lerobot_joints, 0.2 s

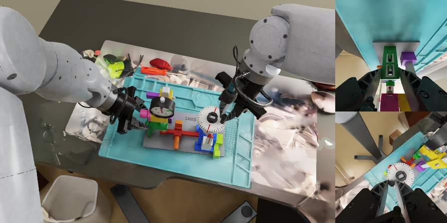R joints 33 -78 -59 -79 61 -22 61, 411 -55 192, -24 25 -94, 69 72 1, 12. L joints -26 -71 92 -88 85 36 36, 416 145 90, 2 -64 -77, 100 3 0, 36. Camera 83 40 790, 47 7 -88, 16 -99 0
{"right_j1.pos": 33.1, "right_j2.pos": -77.7, "right_j3.pos": -59.4, "right_j4.pos": -79.2, "right_j5.pos": 61.4, "right_j6.pos": -22.3, "right_j7.pos": 60.8, "right_grip.pos": 14, "left_j1.pos": -26.4, "left_j2.pos": -71.2, "left_j3.pos": 91.8, "left_j4.pos": -87.7, "left_j5.pos": 85.3, "left_j6.pos": 36.2, "left_j7.pos": 35.5, "left_grip.pos": 44}

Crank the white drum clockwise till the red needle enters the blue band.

{"right_j1.pos": 33.6, "right_j2.pos": -77.7, "right_j3.pos": -59.4, "right_j4.pos": -80.7, "right_j5.pos": 61.3, "right_j6.pos": -21.7, "right_j7.pos": 60.0, "right_grip.pos": 0, "left_j1.pos": -26.4, "left_j2.pos": -71.2, "left_j3.pos": 91.8, "left_j4.pos": -87.7, "left_j5.pos": 85.3, "left_j6.pos": 36.2, "left_j7.pos": 35.5, "left_grip.pos": 0}
